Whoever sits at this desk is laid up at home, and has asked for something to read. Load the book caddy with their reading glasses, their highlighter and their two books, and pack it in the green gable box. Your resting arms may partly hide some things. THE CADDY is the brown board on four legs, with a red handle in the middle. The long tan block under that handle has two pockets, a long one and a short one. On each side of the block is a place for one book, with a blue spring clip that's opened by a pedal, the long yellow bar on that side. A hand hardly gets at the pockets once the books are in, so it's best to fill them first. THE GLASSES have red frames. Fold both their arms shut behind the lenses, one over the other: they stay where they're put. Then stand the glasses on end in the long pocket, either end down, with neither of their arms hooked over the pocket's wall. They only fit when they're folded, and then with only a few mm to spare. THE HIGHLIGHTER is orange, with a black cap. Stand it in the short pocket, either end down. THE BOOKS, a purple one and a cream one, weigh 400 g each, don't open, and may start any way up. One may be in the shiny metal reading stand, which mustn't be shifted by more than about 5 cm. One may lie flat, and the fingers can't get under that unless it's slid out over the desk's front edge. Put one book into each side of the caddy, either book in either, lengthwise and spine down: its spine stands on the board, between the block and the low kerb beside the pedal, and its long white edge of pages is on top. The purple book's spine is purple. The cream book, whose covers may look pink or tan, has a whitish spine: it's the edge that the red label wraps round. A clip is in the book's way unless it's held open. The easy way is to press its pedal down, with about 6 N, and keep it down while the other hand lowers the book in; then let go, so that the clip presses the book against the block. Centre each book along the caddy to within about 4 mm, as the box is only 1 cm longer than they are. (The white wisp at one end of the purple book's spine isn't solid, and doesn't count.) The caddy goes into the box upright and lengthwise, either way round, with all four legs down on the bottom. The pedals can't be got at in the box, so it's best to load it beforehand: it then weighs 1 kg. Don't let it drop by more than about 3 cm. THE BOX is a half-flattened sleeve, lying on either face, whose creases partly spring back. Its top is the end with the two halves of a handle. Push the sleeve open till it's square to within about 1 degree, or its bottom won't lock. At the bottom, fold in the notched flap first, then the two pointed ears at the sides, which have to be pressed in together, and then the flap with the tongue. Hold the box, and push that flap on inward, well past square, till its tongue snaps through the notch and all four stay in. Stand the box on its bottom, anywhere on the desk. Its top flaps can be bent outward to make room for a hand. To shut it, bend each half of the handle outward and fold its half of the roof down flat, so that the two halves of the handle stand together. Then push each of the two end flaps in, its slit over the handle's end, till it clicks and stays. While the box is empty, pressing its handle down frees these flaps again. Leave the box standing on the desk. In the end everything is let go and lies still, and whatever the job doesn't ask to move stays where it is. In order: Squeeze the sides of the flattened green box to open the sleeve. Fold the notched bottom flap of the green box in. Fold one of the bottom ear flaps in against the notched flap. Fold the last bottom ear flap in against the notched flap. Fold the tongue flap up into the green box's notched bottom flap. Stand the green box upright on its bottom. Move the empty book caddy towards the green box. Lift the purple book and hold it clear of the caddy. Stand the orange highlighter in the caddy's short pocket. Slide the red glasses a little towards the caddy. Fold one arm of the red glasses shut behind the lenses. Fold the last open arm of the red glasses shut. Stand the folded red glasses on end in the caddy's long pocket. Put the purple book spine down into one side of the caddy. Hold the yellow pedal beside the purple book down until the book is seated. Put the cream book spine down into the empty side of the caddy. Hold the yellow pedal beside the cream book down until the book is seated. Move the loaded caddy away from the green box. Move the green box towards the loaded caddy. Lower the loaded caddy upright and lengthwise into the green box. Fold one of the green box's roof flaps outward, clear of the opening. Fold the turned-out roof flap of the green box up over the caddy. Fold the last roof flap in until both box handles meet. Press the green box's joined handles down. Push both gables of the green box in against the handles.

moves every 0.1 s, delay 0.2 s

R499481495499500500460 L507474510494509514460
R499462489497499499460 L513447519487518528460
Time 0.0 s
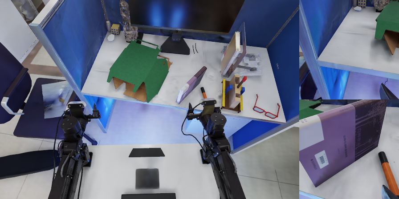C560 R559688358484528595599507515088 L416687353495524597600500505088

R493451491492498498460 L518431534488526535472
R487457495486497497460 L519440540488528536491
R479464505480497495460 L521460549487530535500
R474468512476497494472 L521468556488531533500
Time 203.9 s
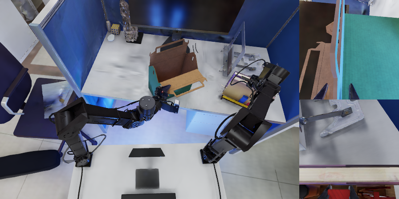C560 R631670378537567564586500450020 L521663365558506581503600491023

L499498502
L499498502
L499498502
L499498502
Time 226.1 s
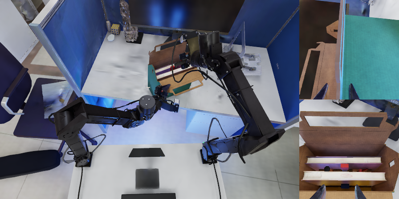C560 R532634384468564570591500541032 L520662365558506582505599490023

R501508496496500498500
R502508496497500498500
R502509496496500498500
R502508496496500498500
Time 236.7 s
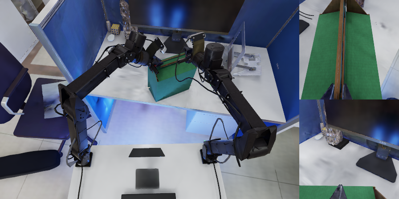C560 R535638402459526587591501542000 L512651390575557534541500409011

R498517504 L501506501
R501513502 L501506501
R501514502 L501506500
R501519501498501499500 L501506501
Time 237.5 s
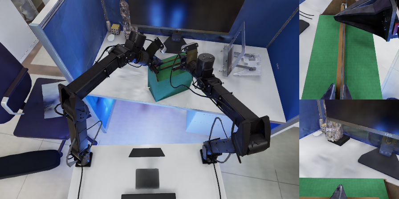C560 R532650403459524588591500542000 L512651390574557534541500409011

R502523498492501498500 L501506500
R502522498492501498500 L501506500
R502522498492501498500 L501506500
R502511499494501498500 L501505500
R502503499495501499500 L501504501
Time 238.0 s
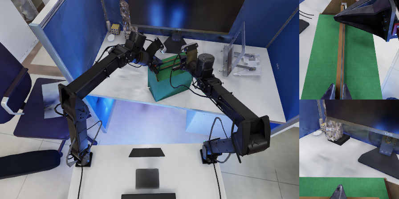C560 R532650403459524588591500542000 L512651390574558534541500409011

R501497500497501499500 L501502501
R501497500
R501492501500501500500
R501488501
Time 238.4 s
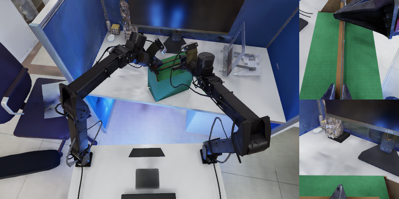C560 R532650403460528587591501542000 L512652390574558533541500409011

R501486501502500500500
R501488501502500500500
R500489501502500500500
R499489501
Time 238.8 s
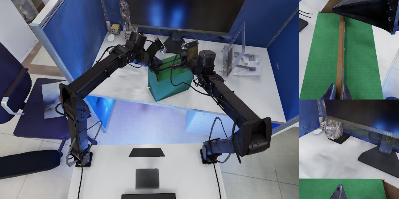C560 R533647403460527587591501542000 L512652391574558533541500409011

R499488501503500500500
R500490500
R500492500
R499494501
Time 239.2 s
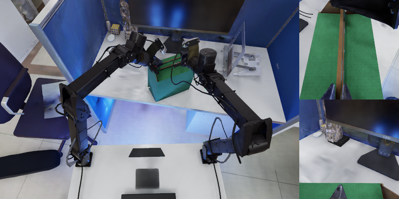C560 R533645404460526588591501542000 L512652391574558533541500409011

R499495501
R500496501
R500496501
R500496501
R500496501
R500496501
R500497500
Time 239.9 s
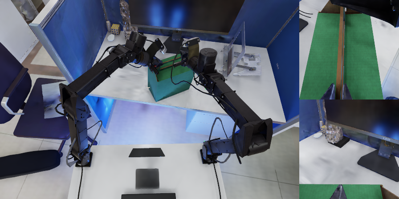C560 R533644403459525588591500542000 L512652390574558533541500409011

hold
hold
R513479503497492495500 L489489496500500500505
R526459505493483490500 L479478492500500500505
R536465504491475490500 L469468494501499498500
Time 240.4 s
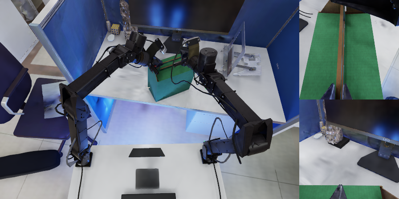C560 R533642404458525587590500543000 L512652390574559533541500409012

R536491501489470492500 L465464499502499496500
R535519500491470498500 L465470500504500492485
R534531499495472503500 L467476499505500488485
R525540499499478506500 L478488493507500485495
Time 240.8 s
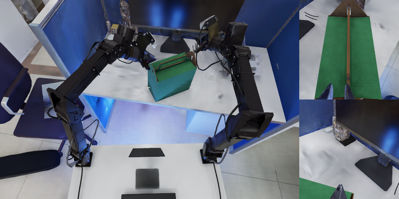C560 R548629409440535572575494566000 L501641389576555535542499409011

R517544498501483507500 L487498489508501483500
R506546498502490505500 L498516485506501486500
R501548498502495503500 L505526485506500489500
R499528499502497501500 L508533486504499493500
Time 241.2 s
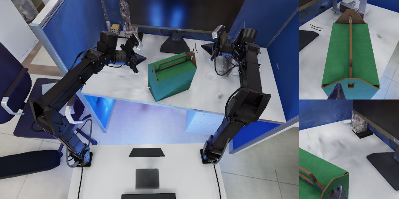C560 R559644410423534555558501581000 L492641385584540538541499409000

R499508499502498501500 L508533489504499494500
R498498498 L504517497503498496500
R498499498 L502502501503498498500
R498500497 L500494503502498498500
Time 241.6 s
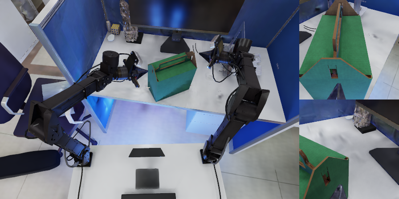C560 R559654410422532553556500583000 L495655379587533538540499409000

R498500497 L499497502
R498500497 L499498502
R498500497 L499498501
R498500497 L499498501
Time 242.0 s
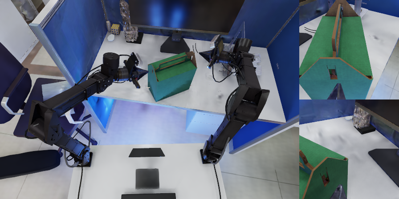C560 R559654410422532554556499583000 L495655380587531539541500409000

R498500497
R498500497 L499498501
R499500498
hold
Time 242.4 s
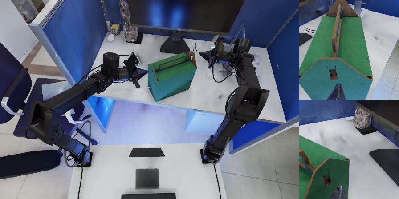C560 R559654410421531553556500583000 L495654380587531539541500409000

hold
hold
hold
R494500497 L506500503
